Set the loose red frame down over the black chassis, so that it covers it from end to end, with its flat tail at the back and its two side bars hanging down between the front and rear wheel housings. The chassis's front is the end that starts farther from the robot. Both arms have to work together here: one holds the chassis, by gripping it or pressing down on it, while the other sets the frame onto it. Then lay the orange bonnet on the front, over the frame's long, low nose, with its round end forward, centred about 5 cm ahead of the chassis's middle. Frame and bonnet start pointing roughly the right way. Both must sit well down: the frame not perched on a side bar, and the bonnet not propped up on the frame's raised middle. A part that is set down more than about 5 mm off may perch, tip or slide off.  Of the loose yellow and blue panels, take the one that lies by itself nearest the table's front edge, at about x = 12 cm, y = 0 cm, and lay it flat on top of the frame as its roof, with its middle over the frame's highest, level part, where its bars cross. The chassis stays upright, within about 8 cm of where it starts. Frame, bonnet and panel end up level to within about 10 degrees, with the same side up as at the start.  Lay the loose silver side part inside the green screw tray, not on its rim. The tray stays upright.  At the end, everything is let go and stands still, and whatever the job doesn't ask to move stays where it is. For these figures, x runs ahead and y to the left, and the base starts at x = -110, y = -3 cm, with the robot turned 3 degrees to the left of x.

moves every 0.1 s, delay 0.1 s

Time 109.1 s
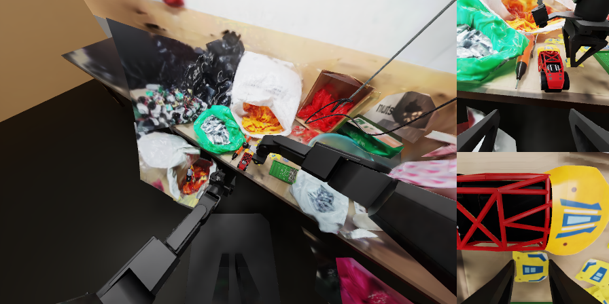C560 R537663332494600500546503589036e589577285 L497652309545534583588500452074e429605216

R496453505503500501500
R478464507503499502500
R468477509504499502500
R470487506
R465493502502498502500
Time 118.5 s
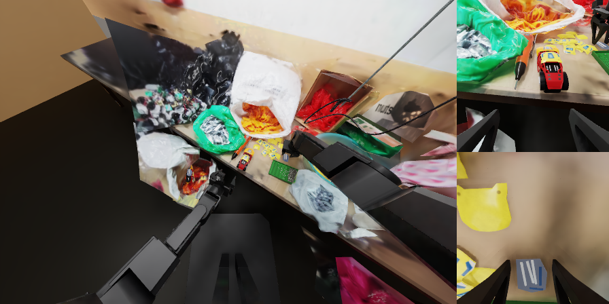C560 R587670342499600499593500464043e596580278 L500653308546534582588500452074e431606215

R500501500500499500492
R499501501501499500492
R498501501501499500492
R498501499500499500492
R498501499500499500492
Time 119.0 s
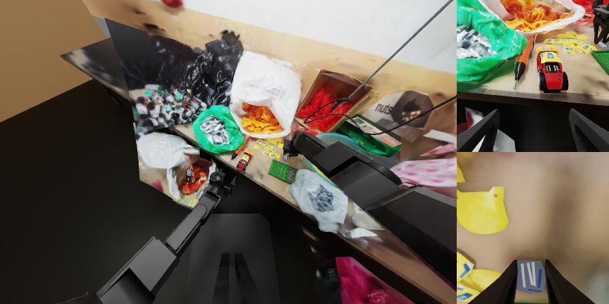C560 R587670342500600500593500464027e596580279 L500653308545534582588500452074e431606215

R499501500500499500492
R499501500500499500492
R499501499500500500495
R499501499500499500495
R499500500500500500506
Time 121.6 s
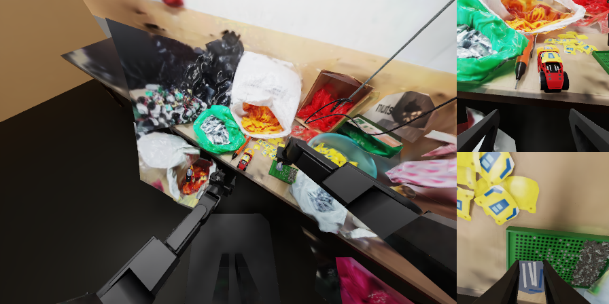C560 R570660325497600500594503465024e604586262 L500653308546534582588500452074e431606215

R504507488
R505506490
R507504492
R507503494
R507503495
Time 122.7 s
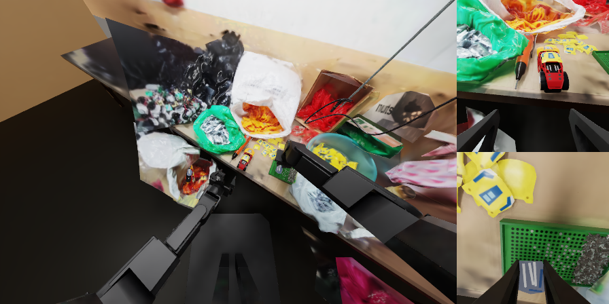C560 R570662321498600500594502465024e604587260 L500653308546534582588500452074e431606215

R505500500
R503500500
hold
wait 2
R502503500
R504505500
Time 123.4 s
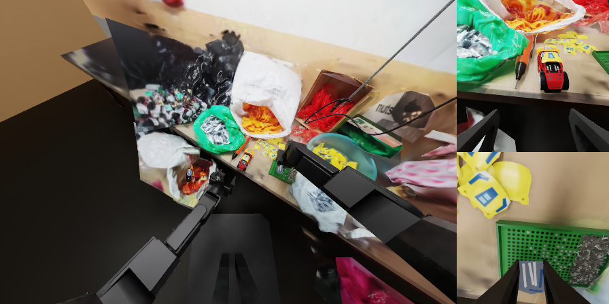C560 R571662321499600500594501465024e604587260 L500653308546534582588500452074e431606215

R505509499
R506512498
R505512496
R501512496
R499511498
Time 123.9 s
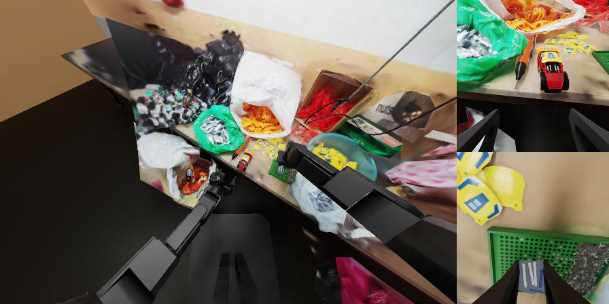C560 R573664322500600501594500466025e604587260 L500653308546534582588500452074e431606215

R498510498
R497509498
R494509498
R493508498
R491507498499502502500
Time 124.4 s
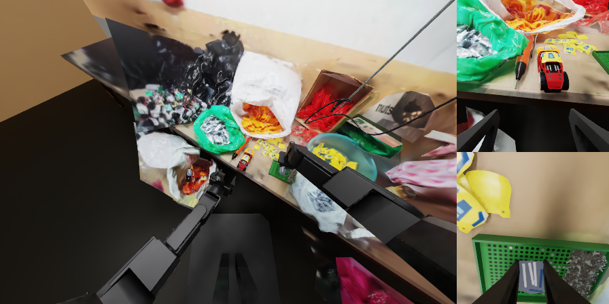C560 R576667322502600501594499465025e604587260 L500653308546534582588500452074e431606215

R490506498499501502518
R489505498499501503518
R491505498498501502511
R491505498
R492504499
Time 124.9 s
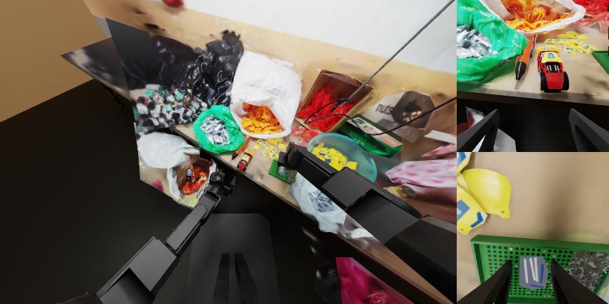C560 R575668322501600500593499464041e604588260 L500653308546534582588500452074e431606215

R496502500
hold
hold
hold
hold
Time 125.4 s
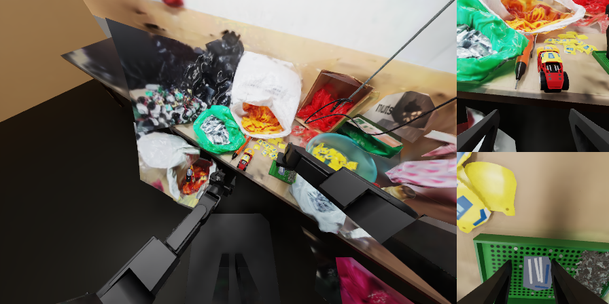C560 R574668321500600500593500464041e603588260 L500653308546534582588500452074e431606215

R499492501
R499485501
R497473503503498500500
R496464504505497500500
R495459502509493498500
R490458498512490496500
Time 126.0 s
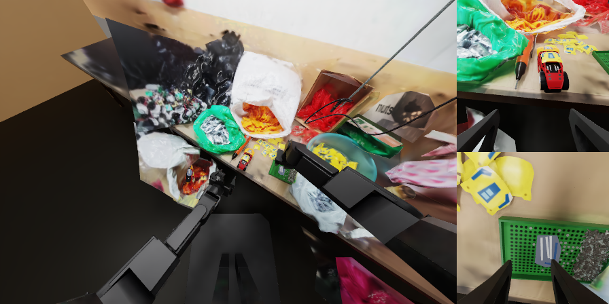C560 R570659321499600501593502464041e604587260 L500653308546534582588500452074e431606215

R478464492512488497500
R474470490512487498500
R476472490512488498500
R480472490512489497500
R479472490512489497500
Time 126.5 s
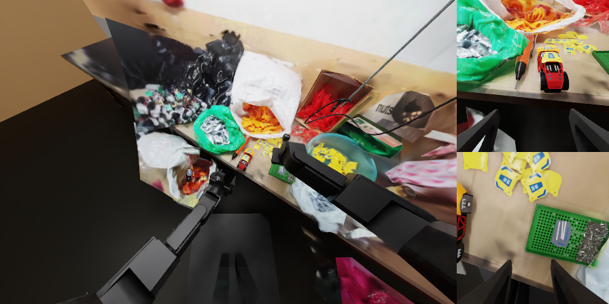C560 R559644319502598521598502480041e608586257 L500653308546534582588500452074e431606215

R478473490512488497500
R487483492507492499500
R499493494502497500500
R507498497
R507499497
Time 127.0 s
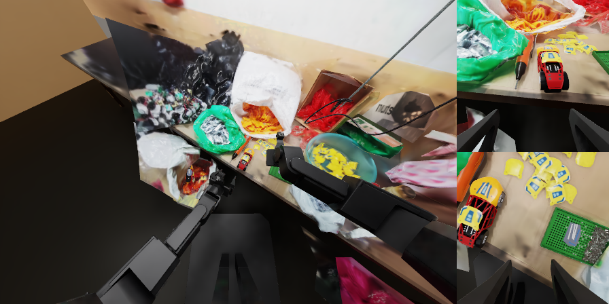C560 R551636317501594533600502492041e608586258 L500653308546534582588500452074e431606215

R507499497
R507498497
R505499498
hold
hold
hold
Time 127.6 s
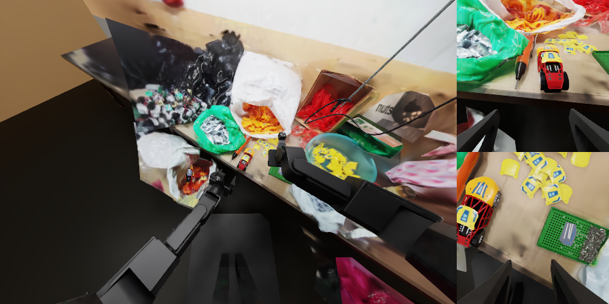C560 R553636316502594533600501491041e609585257 L500653308546534582588500452074e431606215

hold
hold
hold
hold
hold
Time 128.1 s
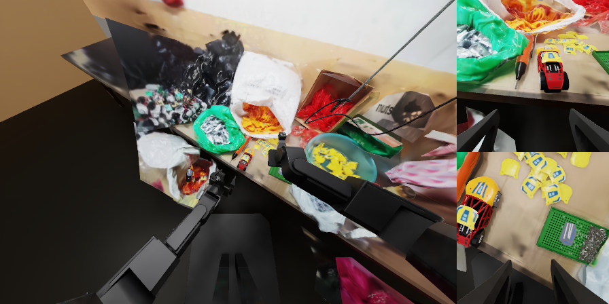C560 R553636316502594533600501491041e609585257 L500653308546534582588500452074e431606215

hold
hold
hold
hold
hold
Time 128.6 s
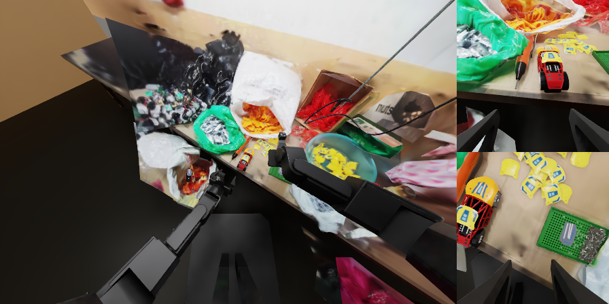C560 R553636316502594533600501491041e609585257 L500653308546534582588500452074e431606215

done
